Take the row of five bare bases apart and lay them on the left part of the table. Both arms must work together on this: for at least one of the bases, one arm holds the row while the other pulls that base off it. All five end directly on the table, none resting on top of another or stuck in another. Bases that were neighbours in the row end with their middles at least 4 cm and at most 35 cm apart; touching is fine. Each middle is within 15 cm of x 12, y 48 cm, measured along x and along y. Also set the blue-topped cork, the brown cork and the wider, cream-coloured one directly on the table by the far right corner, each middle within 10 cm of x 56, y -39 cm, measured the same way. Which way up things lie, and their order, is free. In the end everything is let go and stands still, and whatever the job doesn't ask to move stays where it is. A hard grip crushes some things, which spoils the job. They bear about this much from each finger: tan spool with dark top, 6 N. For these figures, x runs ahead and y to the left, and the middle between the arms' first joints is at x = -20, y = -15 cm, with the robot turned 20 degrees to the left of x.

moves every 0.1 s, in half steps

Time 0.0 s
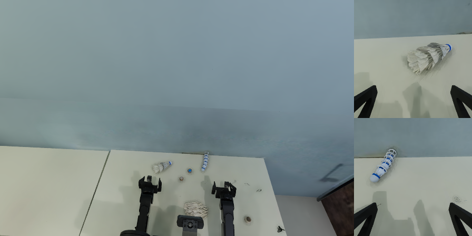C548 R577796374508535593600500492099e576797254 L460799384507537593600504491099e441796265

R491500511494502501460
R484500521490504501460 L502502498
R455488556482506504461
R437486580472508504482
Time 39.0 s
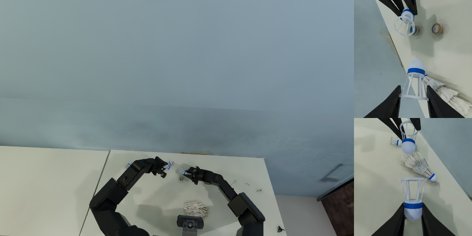C548 R514791388416541537533483593021e606764316 L485781396565567535455572446034e401747327

L399502493474452502500
L416508481474452496500
L418500483475452494500
L417500487475450490500
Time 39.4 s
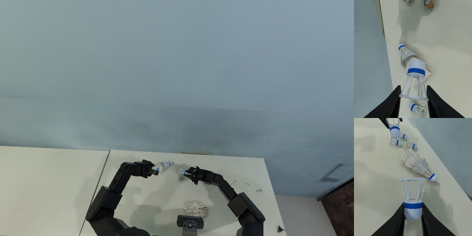C548 R514791388416541537533483593021e606764316 L465784392550577541479556420034e397754316

L423502491477448484500e480518450
L419510487476446482500e465500445
L400514481475446488500
L396510481476444482500
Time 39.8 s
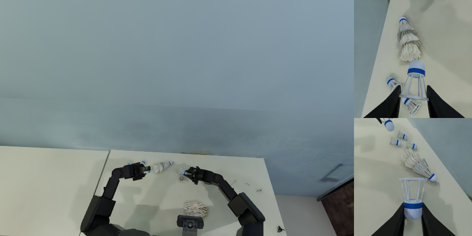C548 R514791389416541537533483593021e606764316 L448786389543578544524537410034e392757303

L406506482482446479500
L406508480484446477500
L410506480486446475500
L410502482492444475500
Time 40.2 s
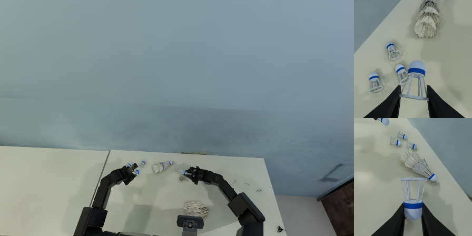C548 R514791389416541537533483593021e606764316 L430789386538577551565518426034e388758289

L414500479496444472500
L424512479500450474500
L438520483504454476500
L469540489504470482500
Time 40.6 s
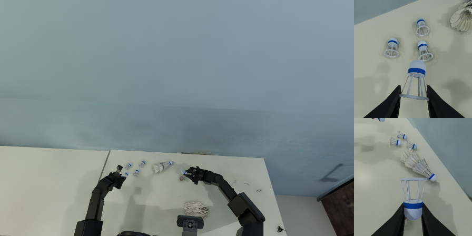C548 R514791389416541537533483593021e606764316 L414794382530572563589504454034e388762276

L489558493503486490500
L492548499500494496500
L496534498
L500512500
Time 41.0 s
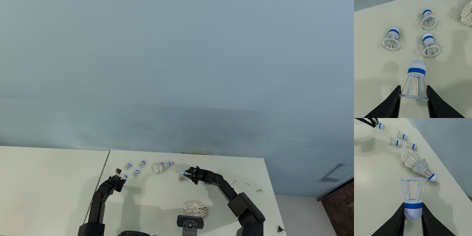C548 R514791389416541537533483593021e606764316 L412802382529571565591501458034e391766274

L506504499
L506500501
L506498499
L506498501
L506498501
L504498502
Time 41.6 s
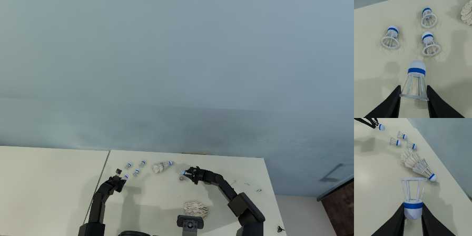C548 R514791389416541537533483593021e606764316 L412803382529571564591501458034e391766274

L504496502
L502496502
L502496502
hold
L500508500
L500522500
L500540500
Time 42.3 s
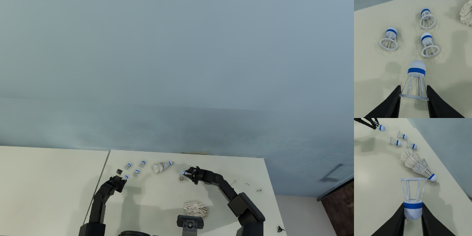C548 R514791389416541537533483593021e606764316 L413803382530570565590502457034e391766274

L496556498
L494548497
L494534497
L494514499498498500522
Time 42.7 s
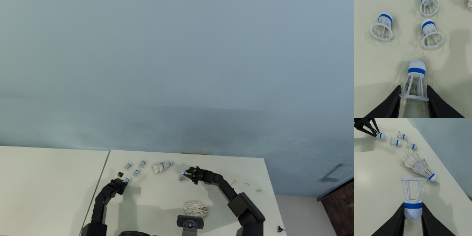C548 R514791389416541537533483593021e606764316 L413812381530571564590501457038e393768274

L496506498498498500522
L496486500500498500514
L498468500
L508420505502506502500
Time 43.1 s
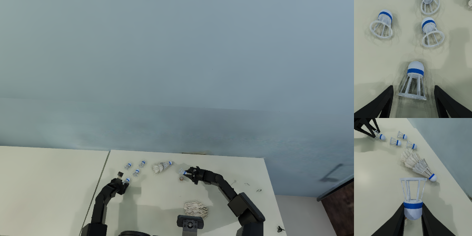C548 R514791389416541537533483593021e606764316 L413812381529572563591499458055e393768274

L515376511505514506500
L534380519506532520507
L557396527506548528507
L583430527507558530500
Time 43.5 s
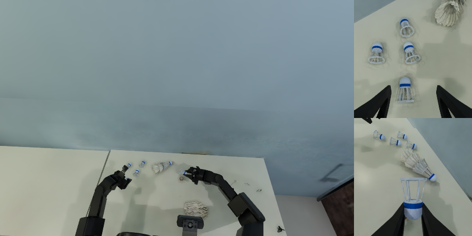C548 R514791389416541537533483593021e606764316 L423793383536577553577509436061e388761282

L586456521507560532500
L582470519507558534500
L580466521511556531500
L580466523517554529500
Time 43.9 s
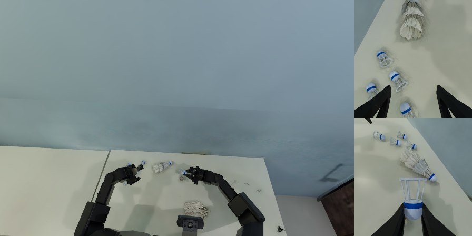C548 R514791389416541537533483593021e606764316 L440788386537583541539527412061e389756299

L584470521518554526500
L596470518518554521500
L596468522522554518500
L594466522525554516500
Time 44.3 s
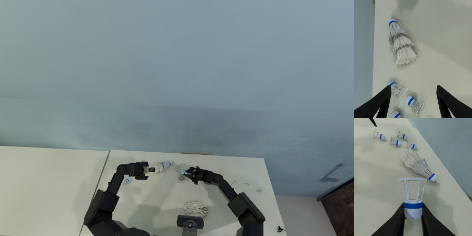C548 R514791389416541537533483593021e606764316 L457785389537585538497542409061e396755313

L596466518527552512500
L598464516529550508500e533482559
L600460515529552506500e519458559
L589460512533552509500
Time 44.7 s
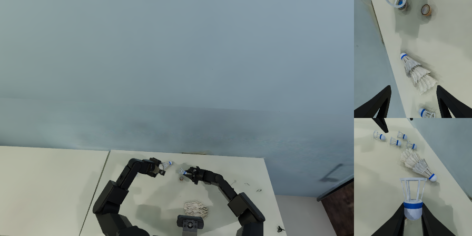C548 R514791389416541537533483593021e606764316 L474781393544581538466555423061e403753324

L589462512532550501500
L598484497526546500500
L592498494520538500500
L583516489512524499500
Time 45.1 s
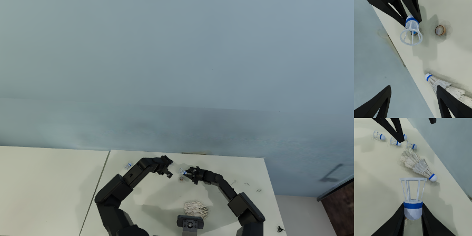C548 R514791389416541537533483593021e606764316 L494778395557573537446568451061e407746333

L575528481506512499500
L549526488504506500500
L529524485
L507516493
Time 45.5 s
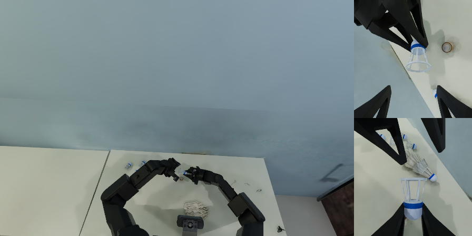C548 R514791389416541537533483593021e606764316 L503781393560571537444570455061e413748336

L502508496
hold
hold
L498504500
L498504500
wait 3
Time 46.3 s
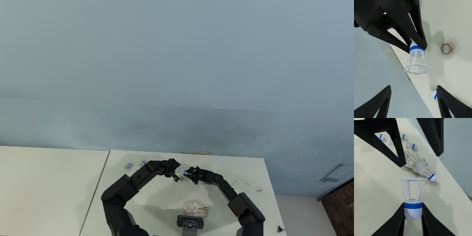C548 R514791389416541537533483593021e606764316 L503782393560571537444570455061e413749336

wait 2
L508508497
L518516496
L529526491
L534528493
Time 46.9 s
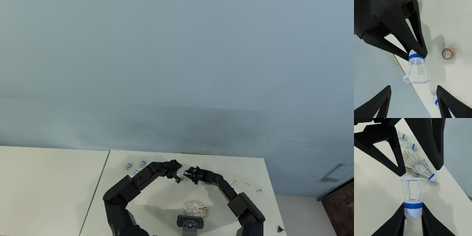C548 R514791389416541537533483593021e606764316 L507784391560571537444570456061e415751336

L520524496
L512516499
L504508504
L502504504
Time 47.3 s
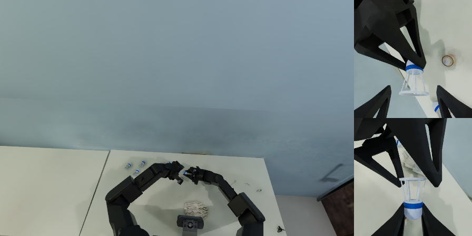C548 R514791389416541537533483593021e606764316 L509787391560571537444570456061e417753336

L500504504498498500467
L500504504498498500467
L500502502498498500481
L502502502498500500493
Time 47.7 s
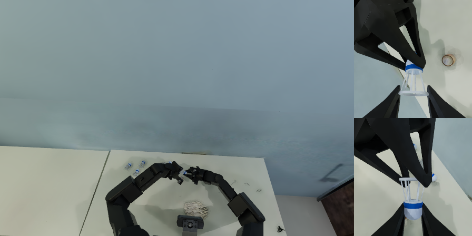C548 R514791389416541537533483593021e606764316 L509787391559572537444570455036e417753336

L502500504500500500493
L500500504500498500493
R498500498500500500526
R500500498500500500526
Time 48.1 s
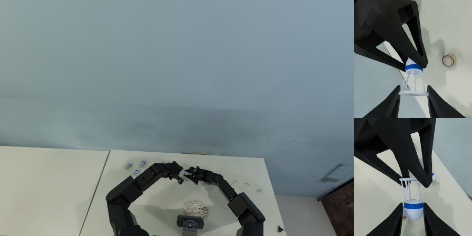C548 R515791389417541537533483593036e606764315 L510787391559572537444569455036e417753336

R510506495500504498518 L482494504
R518516494498508496500 L464488507
R509522493487528487505 L419480515496490502490
R501532492474550476505 L380474523492482505490
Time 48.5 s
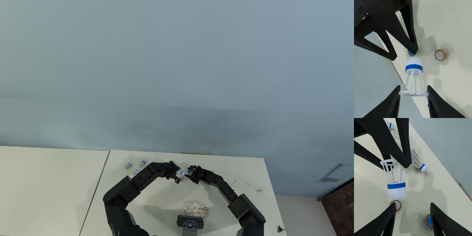C548 R519794392430552549548484586048e605766314 L501787392558574535445567450036e413752334

R472520478466556481500 L367478522488468505490
R444502475465558487500 L378488511480458504490
R440496479467552491500 L392496503478454498490
R452506482467548495500 L392506501475452494490
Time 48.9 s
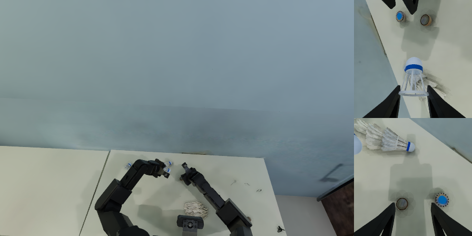C548 R514796390463573557580494559049e591776312 L479785393546580538462557427036e405753326

R471524489471540494500 L384504508475450490490e461510449
R473536488476530498500 L382504510477448490490e452488454
R491544491482518498500 L365508512478446496490
R495546488488508499500 L370510503477448488490
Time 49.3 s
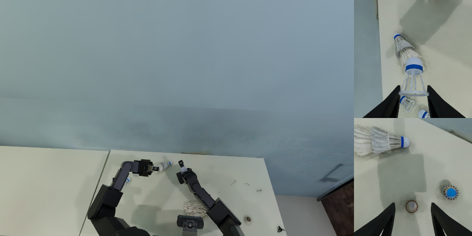C548 R510798390475580554590499544049e579779314 L459786394541583538496544410036e397754317

R501534490492504499500 L376512503479448484490
R501526490494502499500 L372510503480446484490
R497518492 L372508501482446481490
R497516492 L375506499484446479490
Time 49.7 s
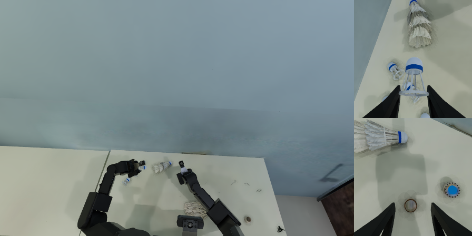C548 R511800390476581553590499543049e579779314 L438787394541581541535528411036e390752306

R497516492 L375506499488444479490
R497516492 L377506499492444477490
R497514492 L379504497494446474490
R500508496 L377502497496444476490
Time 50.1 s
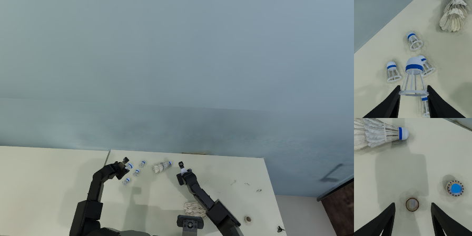C548 R510802389476582552590500543049e579780313 L419789395539578550567513427036e385751296

L384510500500446478490
L393522497504450478490
L425546497503464484490
L455564494501480492490
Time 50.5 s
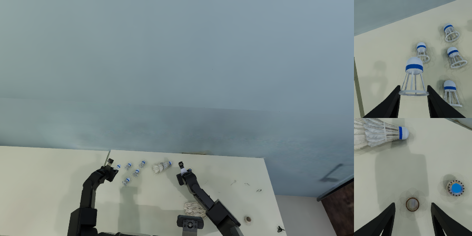C548 R510802389476582552590500543049e578780313 L398795395530570564589502455036e384754288

L488558497500492496490
L494544497
L494516501
Re507494505
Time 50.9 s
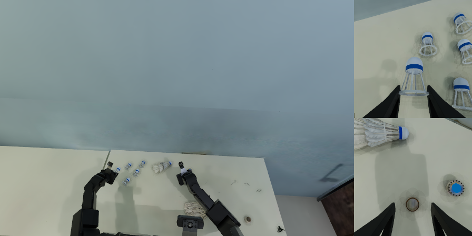C548 R510802389476582552591500542049e578780313 L396803394529571565591500459036e386756288

Re507494505
L502496502
L502496502
hold
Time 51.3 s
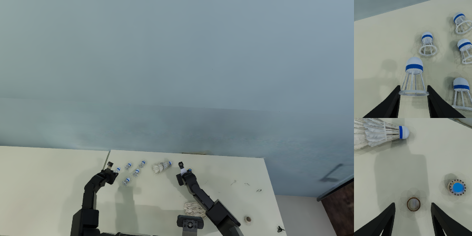C548 R510802389476582552591500542049e578780313 L396803394529571565591500458036e386756288

hold
R502498502
R502496504
R500496504
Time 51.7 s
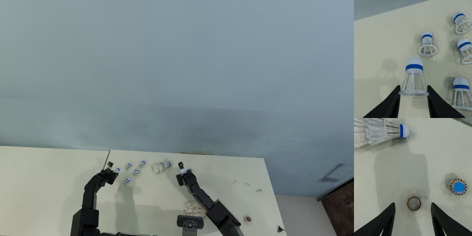C548 R510802388476582551591500542049e579780313 L396803394529571564591500458036e386756288

R502496502
hold
hold
hold
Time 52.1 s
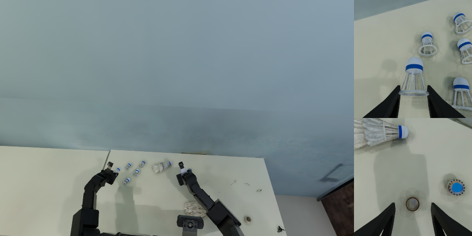C548 R510802389476582552591500542049e579779314 L396803394529571564591500458036e386756288

hold
R498514500
R498530502
R500552500
R500564498
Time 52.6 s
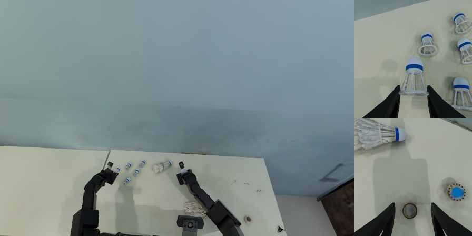C548 R511804391476581554591499542049e579779314 L396803394529571564591500458036e386756288

R499560490
R499554486494500499500
R495530488
R495518488
